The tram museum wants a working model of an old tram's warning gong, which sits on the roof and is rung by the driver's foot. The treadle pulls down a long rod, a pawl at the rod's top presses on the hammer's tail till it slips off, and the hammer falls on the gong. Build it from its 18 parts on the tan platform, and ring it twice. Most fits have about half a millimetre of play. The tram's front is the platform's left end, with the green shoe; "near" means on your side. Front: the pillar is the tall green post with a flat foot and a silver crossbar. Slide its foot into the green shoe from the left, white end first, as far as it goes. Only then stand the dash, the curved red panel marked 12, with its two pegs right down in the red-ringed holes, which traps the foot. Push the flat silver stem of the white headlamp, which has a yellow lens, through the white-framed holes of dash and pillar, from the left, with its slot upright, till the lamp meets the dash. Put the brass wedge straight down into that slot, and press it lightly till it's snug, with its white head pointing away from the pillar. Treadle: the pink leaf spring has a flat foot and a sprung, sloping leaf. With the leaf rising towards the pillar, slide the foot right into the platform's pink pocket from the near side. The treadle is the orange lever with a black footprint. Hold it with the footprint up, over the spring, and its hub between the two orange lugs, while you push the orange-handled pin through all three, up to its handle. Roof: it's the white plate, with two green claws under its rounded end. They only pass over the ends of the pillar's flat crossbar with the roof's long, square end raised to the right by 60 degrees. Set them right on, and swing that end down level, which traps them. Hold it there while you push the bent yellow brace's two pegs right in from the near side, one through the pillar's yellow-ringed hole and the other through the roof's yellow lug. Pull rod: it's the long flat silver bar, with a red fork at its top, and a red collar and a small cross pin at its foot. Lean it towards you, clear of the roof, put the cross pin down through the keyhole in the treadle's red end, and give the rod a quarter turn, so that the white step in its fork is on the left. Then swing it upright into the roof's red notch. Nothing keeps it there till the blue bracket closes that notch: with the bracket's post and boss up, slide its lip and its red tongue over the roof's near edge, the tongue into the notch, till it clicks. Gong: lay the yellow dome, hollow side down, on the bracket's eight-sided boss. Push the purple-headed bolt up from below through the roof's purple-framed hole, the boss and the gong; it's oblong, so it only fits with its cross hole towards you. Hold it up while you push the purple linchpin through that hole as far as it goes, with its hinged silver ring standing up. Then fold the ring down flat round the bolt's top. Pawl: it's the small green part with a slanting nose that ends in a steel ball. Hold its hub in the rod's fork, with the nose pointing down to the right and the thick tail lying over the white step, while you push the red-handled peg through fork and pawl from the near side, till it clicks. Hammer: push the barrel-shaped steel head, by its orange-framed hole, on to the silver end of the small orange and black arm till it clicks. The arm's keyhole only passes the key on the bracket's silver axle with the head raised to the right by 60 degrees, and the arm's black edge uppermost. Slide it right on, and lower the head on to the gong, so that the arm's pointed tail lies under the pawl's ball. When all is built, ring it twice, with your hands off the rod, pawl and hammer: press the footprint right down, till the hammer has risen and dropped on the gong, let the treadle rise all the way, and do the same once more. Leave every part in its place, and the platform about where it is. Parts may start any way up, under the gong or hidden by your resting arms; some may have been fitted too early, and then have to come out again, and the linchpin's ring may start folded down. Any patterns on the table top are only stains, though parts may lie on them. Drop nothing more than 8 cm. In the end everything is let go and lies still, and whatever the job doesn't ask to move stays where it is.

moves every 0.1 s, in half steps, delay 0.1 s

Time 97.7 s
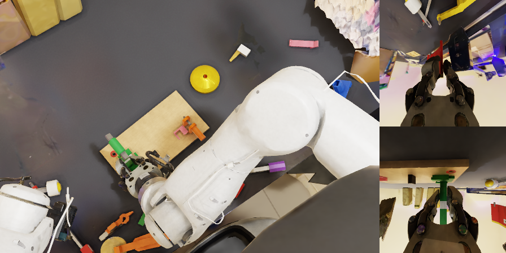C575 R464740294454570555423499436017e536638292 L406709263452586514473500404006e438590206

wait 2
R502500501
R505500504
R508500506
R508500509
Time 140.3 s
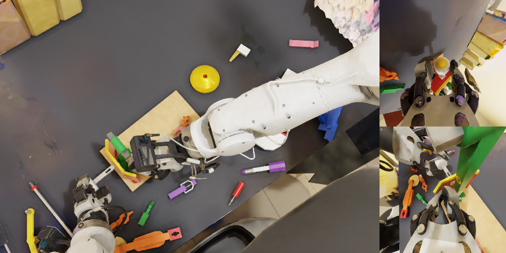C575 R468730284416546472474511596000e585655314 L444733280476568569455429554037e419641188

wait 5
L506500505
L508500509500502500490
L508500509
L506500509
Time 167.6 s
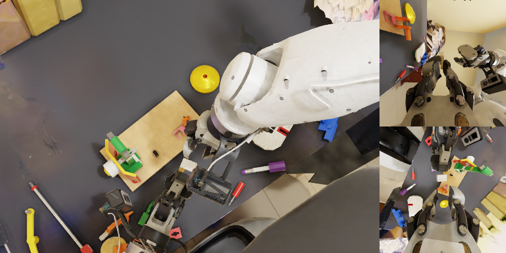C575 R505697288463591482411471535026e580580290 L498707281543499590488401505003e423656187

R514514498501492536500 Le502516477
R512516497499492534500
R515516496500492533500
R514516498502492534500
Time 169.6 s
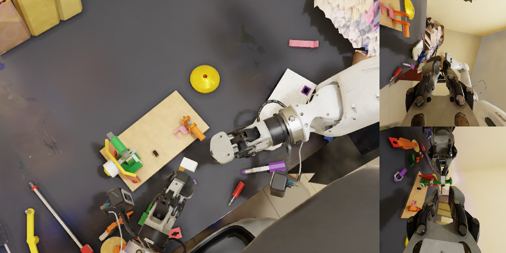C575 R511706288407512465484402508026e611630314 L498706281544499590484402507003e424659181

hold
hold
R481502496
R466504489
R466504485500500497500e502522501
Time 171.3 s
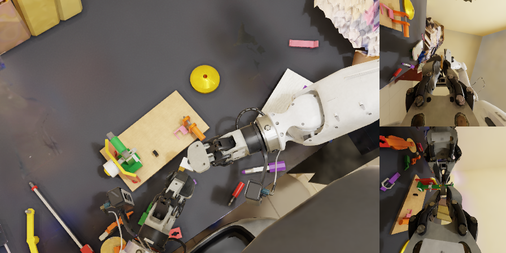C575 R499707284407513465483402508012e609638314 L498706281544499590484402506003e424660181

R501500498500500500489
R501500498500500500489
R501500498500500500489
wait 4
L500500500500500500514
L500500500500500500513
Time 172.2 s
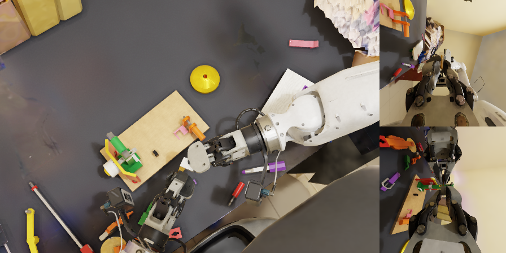C575 R499707284407513465483402508012e610639314 L498706281544499590484402507005e424660181

L500500500500500500510
hold
hold
hold
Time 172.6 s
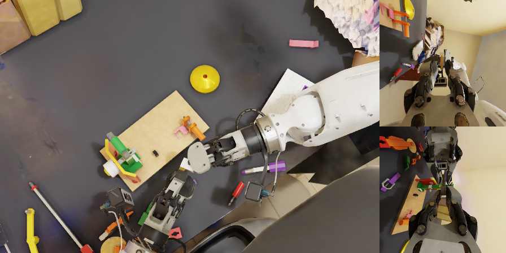C575 R499707284407513465483402508012e610639314 L498706281544499590484402507015e424659180

hold
L492500481
L484500465
L481502458
L491500476
L494500481e502500471
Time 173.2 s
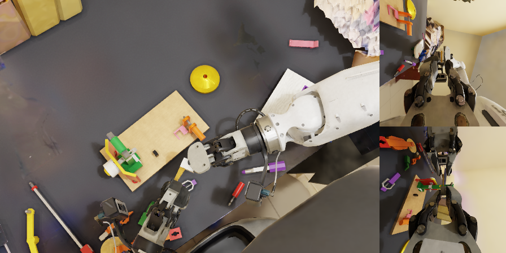C575 R499707284407513465483402508012e610639314 L495706275544499590484402507015e423658175

L493498480e502502467
L489500482
L492498484
L495498486
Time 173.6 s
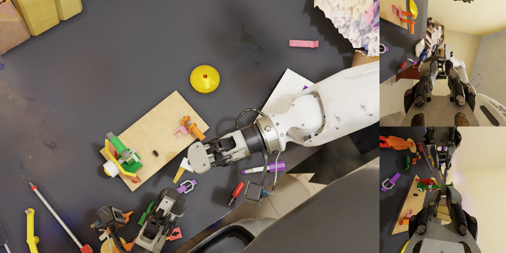C575 R499707284407513465483402508012e610639314 L493706272544499590484402507015e423657171

L494500485
L495500484
L495500486
L499500492e503502482
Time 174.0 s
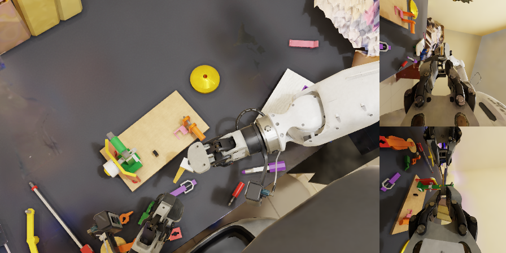C575 R499707284407513465483402508012e610639314 L492706269544499590484402507015e423656168

Le504504485
hold
hold
hold
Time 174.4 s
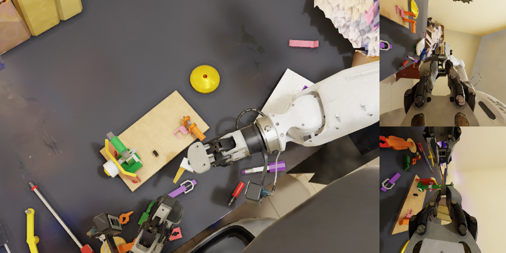C575 R499707284407513465483402508012e610639314 L492706269544499590484402507015e423655166

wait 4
R491500508485508496490 L478500503494502515500
R484502515472516494490 L456500505489506532500
R482504514469518492490 L438494509490508537500
R483504512469518492490 L440492510489508534500
R482500511468520493490 L439494512489506534500
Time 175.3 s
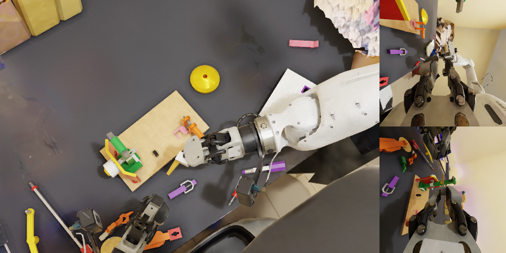C575 R496708288404512476480407531012e610642314 L483708269547519586508402517015e422647161

R483502512468520493490e506522495 L440492510490508537500
R483502512468520493490e506522495 L440492510490508537500
R484500515466520495490 L440490510491508536500
R483500512466520495490 L443492510491508536500
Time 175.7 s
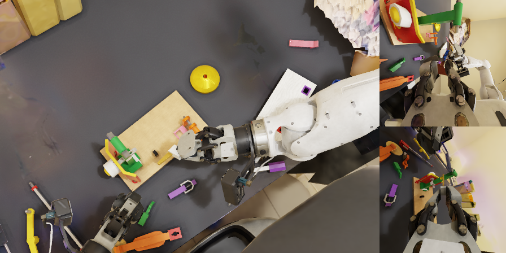C575 R492709292402513488483419556012e611645313 L471708270545539580534409524015e421639157

R482502514468520493490 L440494510490508537500
R482502511468518493490 L442492511488508536500
R482502511468518493490 L439492512488508536500
R483502510468520493490 L439492512491508536500
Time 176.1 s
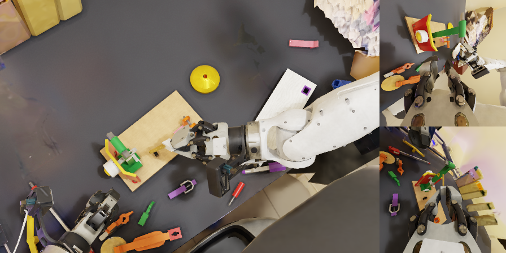C575 R489709295401516499489435575012e610647313 L460708271538557573558424529015e421635156

R481500508468520493490 L439494512491508536500
R481500508468518493490 L439494512490508537500
R481500508468518493490 L440494513490508537500
R484500508468520493490 L443494512489508534500e496502515
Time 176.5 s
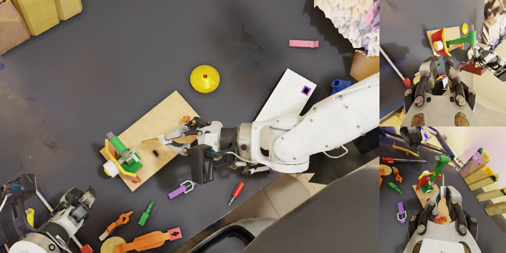C575 R486710299403523510499456590012e609649313 L448709272525572565578445531015e420633158

R484500505468520493490 L444494511488508536500e496504519
R482500507469518494490 L444496511489508534500
R482500507469518494490 L446496509489508534500
R484500505468520493490 L442496511488508536500
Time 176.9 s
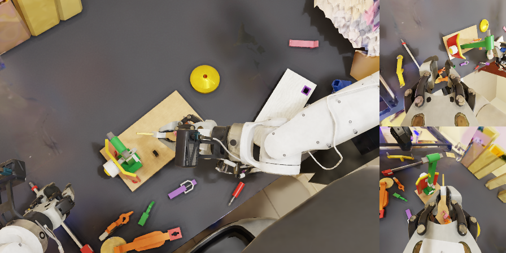C575 R483711301407531518511478597012e608652313 L436708273508582557591471529015e419633162

R484500505468520493490 L446498509486510535500
R485498504466520495490 L444498508486508535500
R485500504469520494490 L444498508488508536500
R485500504469518494490 L468498506493506520500
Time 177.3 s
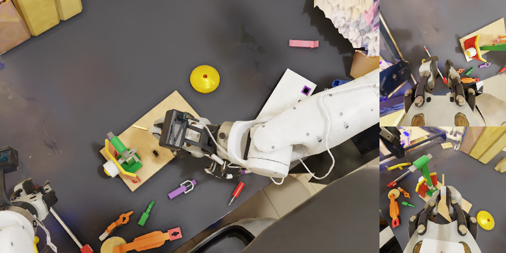C575 R480711303412541523526500597012e605654313 L424708275489586549597498525015e418631167

R485500504468518493490 L492500504
R487500508468520493490
R485500504468520493490
R486502502468520493490
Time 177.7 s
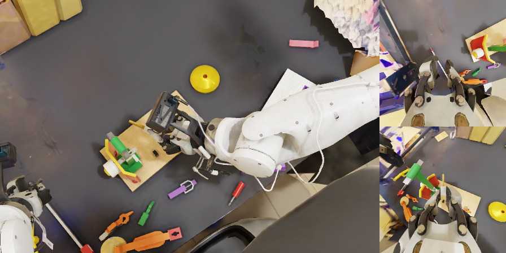C575 R478712304418552524540521589012e603657313 L423708275488587548597500524015e418630169

R486500502469520494490
R488500503469520494490
R487502500468520493490
R487502500468520493490
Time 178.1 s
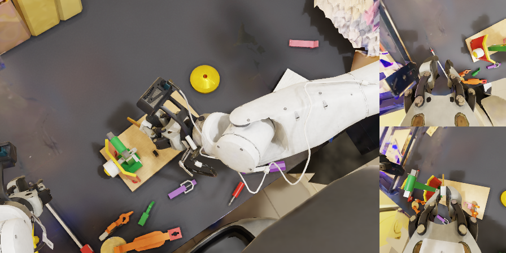C575 R476713305424561523554538575012e599660312 L423708275488587548597500524015e418630169

R487500500468520493490
R490500500468520493490
R488502499468520493490
R490502497468520493490e477502500
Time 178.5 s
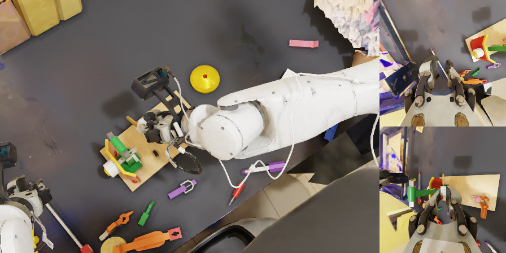C575 R474713305431570518566551555012e595663311 L423708275488587548597500524015e418630169

R490502497468520493490e476498502
R489498502470520493490
R490498500469520494490
R491502496468520493490
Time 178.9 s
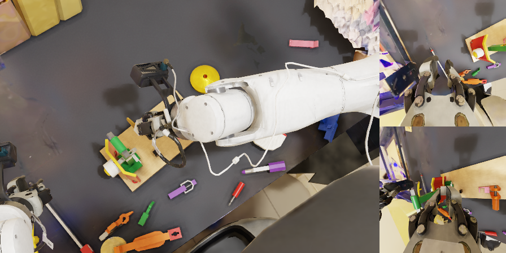C575 R473714305437577511576557532012e591664311 L423708275488587548597500524015e418630169

R491504496468520493490e479488504
R490500497469520494490
R493498500470520493490
R492500497469520492490e481482506
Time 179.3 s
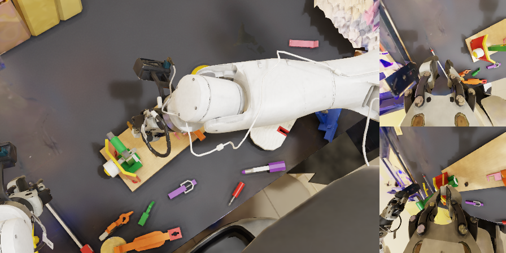C575 R471715304442582500581558505012e587664311 L423708275488587548597500524015e418630169

R492500497470520493490
R492500497470520493490
R493502492468520493490e486490502
R495502494468520493490
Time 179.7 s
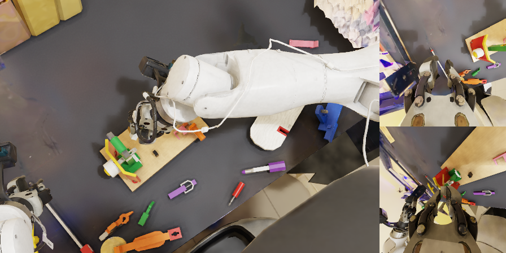C575 R470715302446583488583551479012e584662311 L423708275488587548597500524015e418630169

R496500495470520493490
R494502491469520492490e488482506
R494504488468518493490e488472509
R497502498472520491490
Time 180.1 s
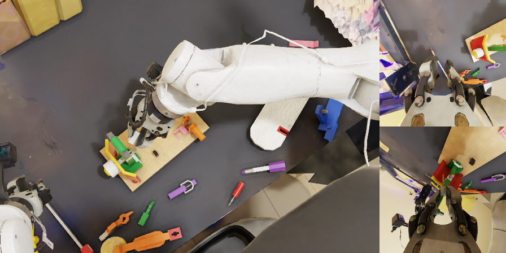C575 R469716300447582476581539456012e582661312 L423708275488587548597500524015e418630169

R496502495469520492490
R494502491468520493490
R494502491468520493490e492476507
R496504489469520492490e491472508
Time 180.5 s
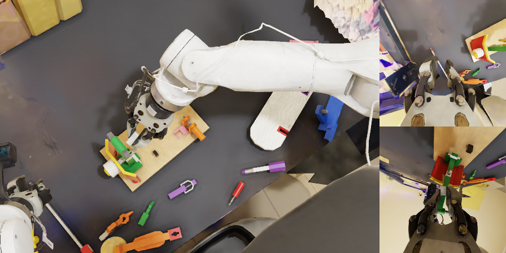C575 R469716298447577464574521436012e581659312 L423708275488587548597500524015e418630169

R498502496472518491490
R498502493470520493490
R496504492469520492490
R499506494482510494490
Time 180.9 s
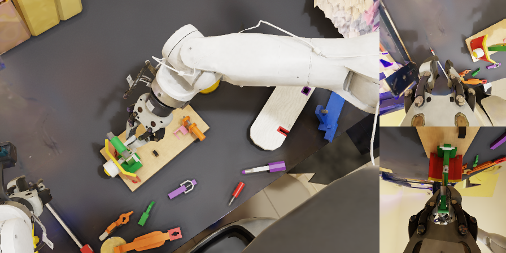C575 R468716297446571455564501424012e580657313 L423708275488587548597500524015e418630169

R498504499e496492502
R498500496e498490503
hold
hold
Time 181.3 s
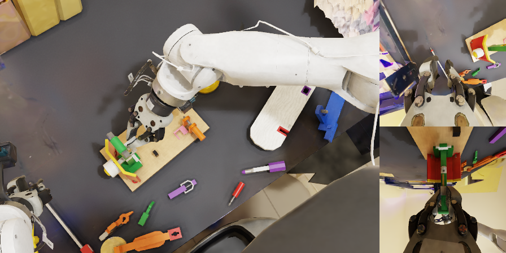C575 R468717298446571455563499423012e580657313 L423708275488587548597500524015e418630169

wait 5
R501506498
R501512498
R502514497
R502510497
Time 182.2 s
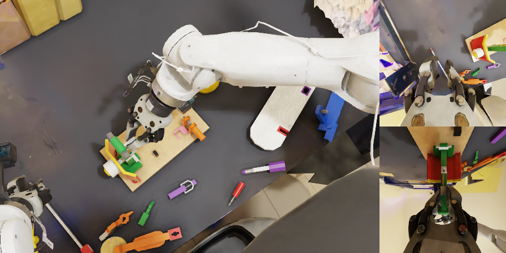C575 R468718297446571455564499423012e580657313 L423708275488587548597500524015e418630169

R501504498
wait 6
R500506500
R500512500
R501510498
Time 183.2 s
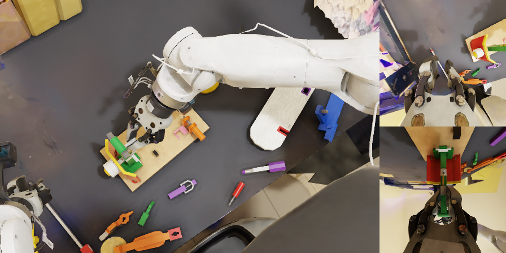C575 R468719297446571455564500423012e579658312 L423708275488587548597500524015e418630169

R501510498
R500512500
R501510498
R501510498e495488504
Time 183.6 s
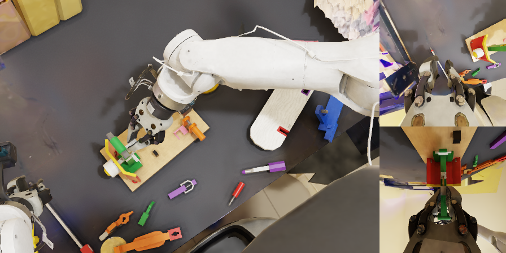C575 R468721297446571455564499423012e579658312 L423708275488587548597500524015e418630169

R500512500e493486502
R499508502
R499508502
R499510502
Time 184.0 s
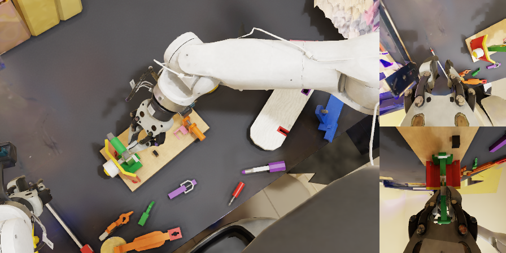C575 R468723297446571455564499423012e578657312 L423708275488587548597500524015e418630169

R500508500
R501510498
R500512500e493490502
R500510500e493486502
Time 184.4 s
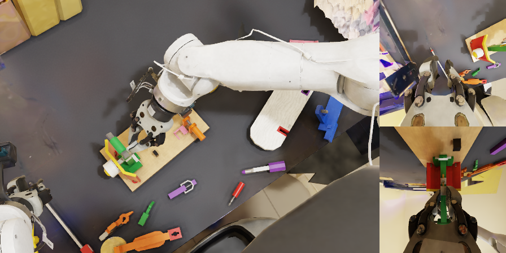C575 R468726297446571455564499423012e578658312 L423708275488587548597500524015e418630169

R502508501
R499508502
R500508500
R500510500
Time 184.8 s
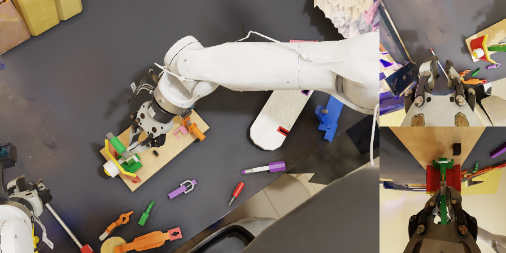C575 R468727297446571455564499423012e577657312 L423708275488587548597500524015e418630169

R500514500
R500512500e492490501
R501506498e493488502
R500500500500500500490
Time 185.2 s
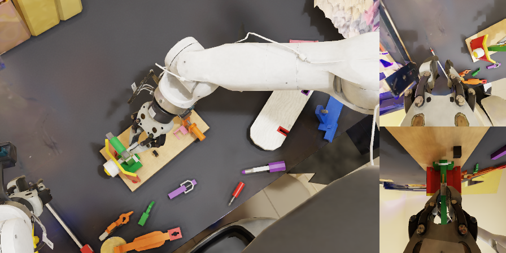C575 R468728297446570454564499423012e576656312 L423708275488587548597500524015e418630169

hold
R502500501
hold
R502500501500500500514
R502500501500500500514
R502500501500500500511
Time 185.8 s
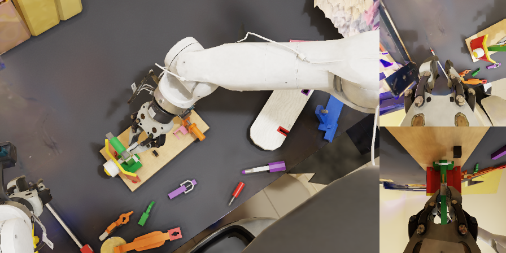C575 R468728297446570454564499423023e576656312 L423708275488587548597500524015e418630169

hold
hold
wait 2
R513482510
R524466521
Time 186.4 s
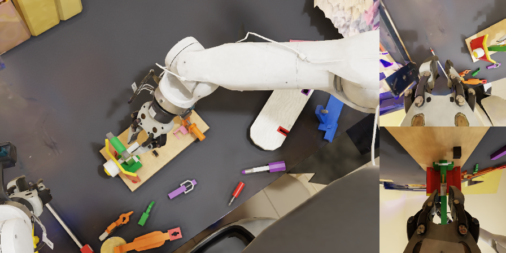C575 R469727297446570454564499423025e578655313 L423708275488587548597500524015e418630169

R527458530
R527458528
R515474516
R504490508e502484504
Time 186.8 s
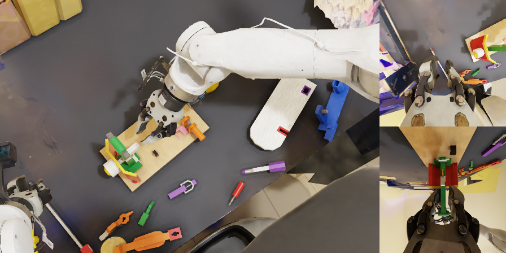C575 R474721302445570454564499423025e582651315 L423708275488587548597500524015e418630169

Re496488502
hold
hold
R497498498
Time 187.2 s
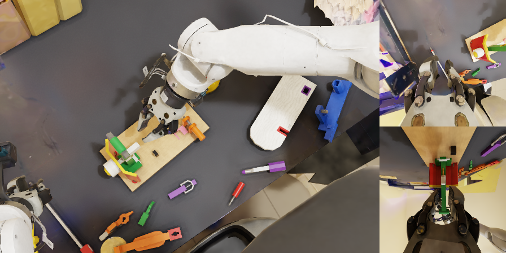C575 R474720302446570454564499423025e583650315 L423708275488587548597500524015e418630169

hold
hold
hold
hold
R515490516508486496513
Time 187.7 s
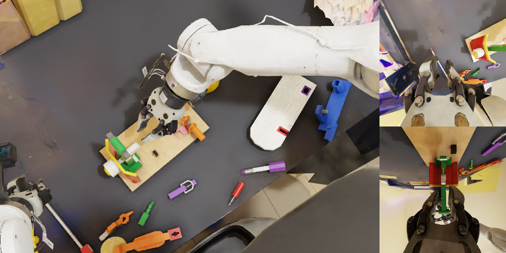C575 R474720302445570454564499423025e582648315 L423708275488587548597500524015e418630169

R530482533516472492513
R533474550520470490508
R534474548520470490500e436368495
R538476553523468490500
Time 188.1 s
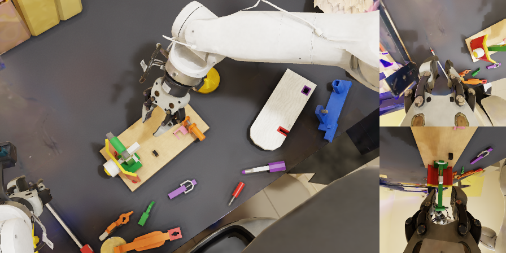C575 R480716307459577451579502438037e575638314 L423708275488587548597500524015e418630169

R545476564527466488500e419376465
R546476562525468486500e433414463
R542478557525468486500
R540478553522470487500
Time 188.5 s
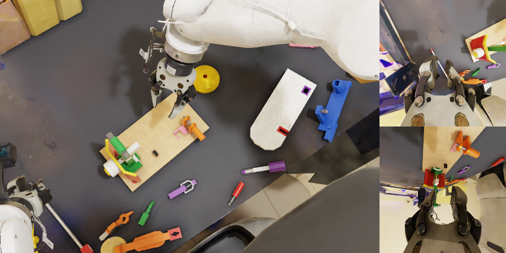C575 R489712317478587456592504461037e563619309 L423708275488587548597500524015e418630169

R535474546520470490500
R535474546520468490500
R536474545519468492500e466470472
R535476544520470490500e464468468
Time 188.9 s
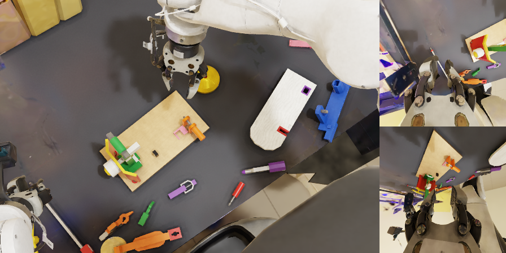C575 R496707325492593464599502483037e558614305 L423708275488587548597500524015e418630169

R542476551522468487500
R537474548520468490500
R536474545520470490500
R538474543518468489500
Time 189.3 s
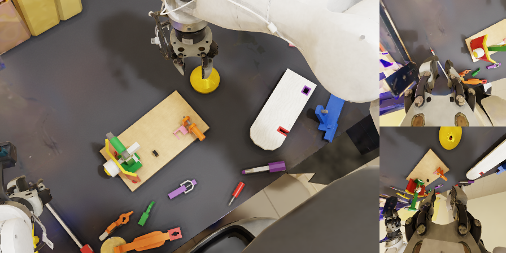C575 R505703335507598479600494506037e554608301 L423708275488587548597500524015e418630169

R536474542518468489500
R536476542518470489500
R538474543518468489500
R538474543519468492500
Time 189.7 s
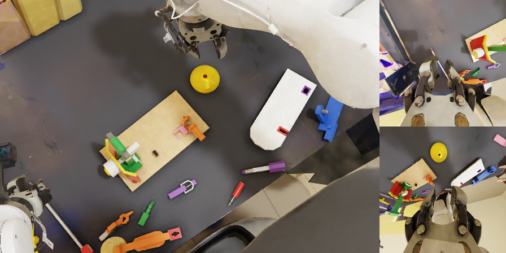C575 R512698343518598495594484529037e553603298 L423708275488587548597500524015e418630169

R538474543519468492500
R539474542518468489500
R539474542518470489500
R537474540518470489500
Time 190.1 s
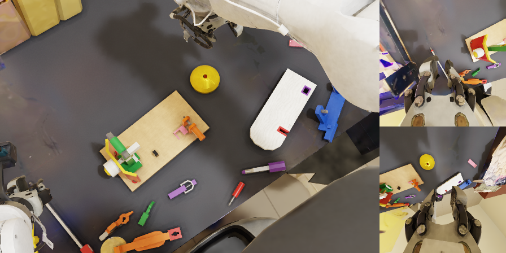C575 R520693352524596513584473547037e555597295 L423708275488587548597500524015e418630169

R537474540518468489500
R537474540517468490500
R537472540519468492500
R539472542520470490500
